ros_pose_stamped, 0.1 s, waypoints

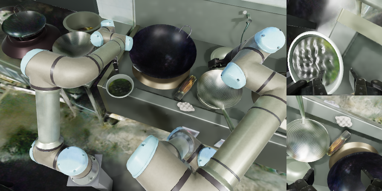R 378 -364 410, 47 2 -88, -1 100 2, 88. L 628 176 118, -28 -10 -95, 94 15 -30, 50. Camera -179 7 988, 56 -1 -83, 0 -100 2
right_pose: {position: {x: 0.3776, y: -0.3638, z: 0.4100}, orientation: {x: -0.002, y: 0.970, z: 0.008, w: 0.244}}
right_gripper: {position: 0.0876}
left_pose: {position: {x: 0.6281, y: 0.1761, z: 0.1176}, orientation: {x: -0.639, y: -0.754, z: 0.133, w: 0.075}}
left_gripper: {position: 0.0496}

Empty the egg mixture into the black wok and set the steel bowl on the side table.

left_pose: {position: {x: 0.6301, y: 0.1741, z: 0.1136}, orientation: {x: -0.639, y: -0.754, z: 0.132, w: 0.076}}
left_gripper: {position: 0.0498}
